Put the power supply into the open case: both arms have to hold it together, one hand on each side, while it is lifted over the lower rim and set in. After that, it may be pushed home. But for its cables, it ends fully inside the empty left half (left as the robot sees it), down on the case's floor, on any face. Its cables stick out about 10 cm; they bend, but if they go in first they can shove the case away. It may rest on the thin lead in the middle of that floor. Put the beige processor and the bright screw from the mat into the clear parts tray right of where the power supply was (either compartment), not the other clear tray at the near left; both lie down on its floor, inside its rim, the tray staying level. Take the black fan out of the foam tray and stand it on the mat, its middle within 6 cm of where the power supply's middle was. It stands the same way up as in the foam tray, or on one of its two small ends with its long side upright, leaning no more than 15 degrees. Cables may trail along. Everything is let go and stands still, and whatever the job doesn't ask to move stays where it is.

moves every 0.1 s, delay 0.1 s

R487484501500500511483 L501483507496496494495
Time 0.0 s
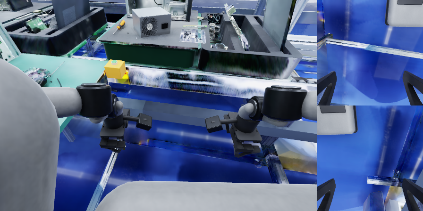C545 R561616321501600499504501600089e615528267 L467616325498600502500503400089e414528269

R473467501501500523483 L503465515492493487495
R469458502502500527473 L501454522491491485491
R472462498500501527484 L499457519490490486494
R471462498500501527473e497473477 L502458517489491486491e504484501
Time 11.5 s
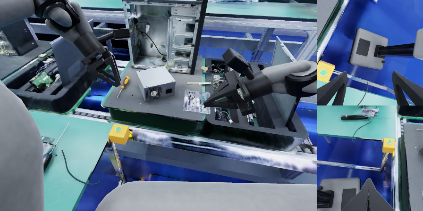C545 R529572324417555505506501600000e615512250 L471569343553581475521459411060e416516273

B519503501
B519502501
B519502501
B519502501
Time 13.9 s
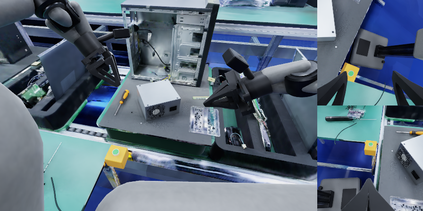C545 R535571327417555505507501600000e621511253 L477568346553581475520459411060e422515277

B519502501
B519502501
B519503501
B519503501
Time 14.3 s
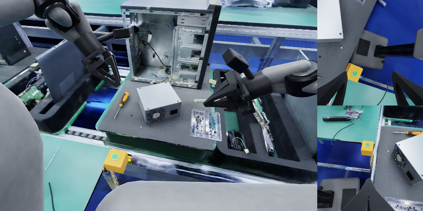C544 R528570323417555504506501600000e614510250 L469567342554581475521459411060e415514272

B519503501
B519502500
B519502501
B519502501
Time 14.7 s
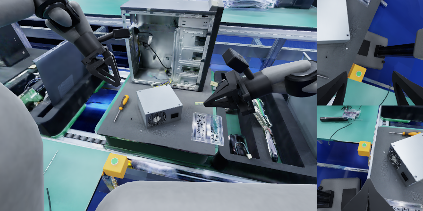C545 R530574324417555505506501600000e615513250 L472570343553581475521459411060e417518274

B519502501
B519503501
B519503501
B519503501
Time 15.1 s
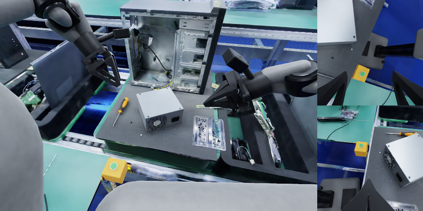C545 R530573324417555504506501600000e616513251 L472570343554581475521459411060e417518273

B519502501
B519502501
B519502501
B519502500
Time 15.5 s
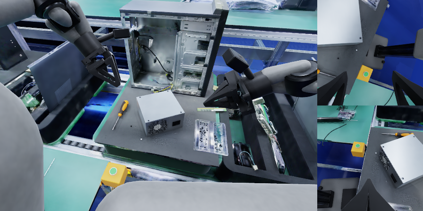C545 R534573320417555504506501600000e620513247 L476570339554581475521459411060e421517269

B519503500
B519503501
B519503501
B519502501
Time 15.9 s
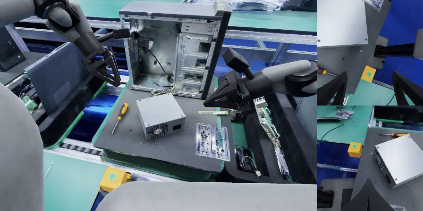C545 R527573323417555506507501600000e612513249 L469570343553581474520459411060e414517274

B519502501
B519502501
B519503501
B519503501
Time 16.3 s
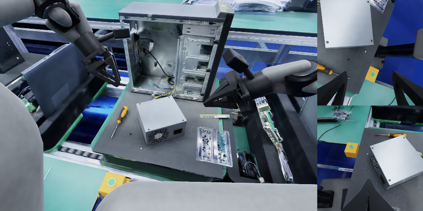C545 R531573322417555505506501600000e616513249 L472570341553581475521459411060e418518272

B519503501
B519502501
B519502501
B519502501
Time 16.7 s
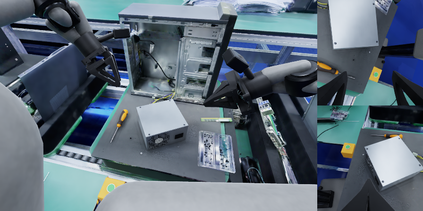C544 R529571325417555505507501600000e614511251 L471568344553581475520459411060e416516275

B514502501
B509502500
hold
hold
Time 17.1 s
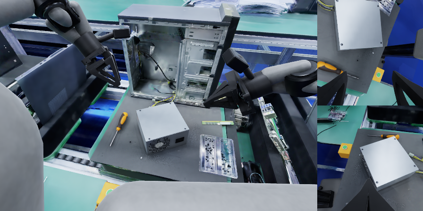C545 R532572322417555505506501600000e617512249 L473569341553581475521459411060e419517272

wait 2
R498503505 L501502500499497500500
R497507509499501500500 L502506499498495499500
R497510511 L504509498497494498500
R499511513 L504510498497494498500
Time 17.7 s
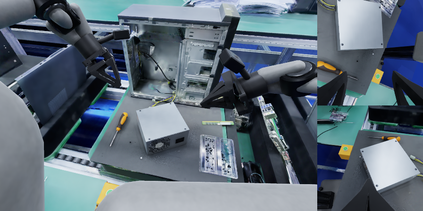C545 R530573323416554503505502600000e618514252 L474570341555580476524457413060e419517272

R498510514499502500500 L503509498498494499500
R498510513 L503509498498494499500
R499507509 L502506498498496499500
R499508510500502499500e497501509 L501506499498496499500
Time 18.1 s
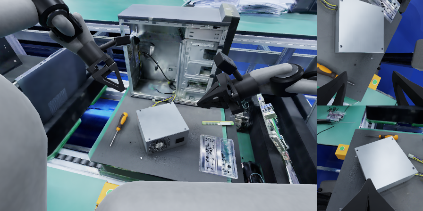C545 R529577327416554503505503600000e618518257 L475574341559578478530454417060e418519272

R499509513500503499500e496502511 L502507499498494499500
R498508514 L503509499497493499500
R496506514500501501500 L503509498497494498500
R497509514 L503508499498494498500
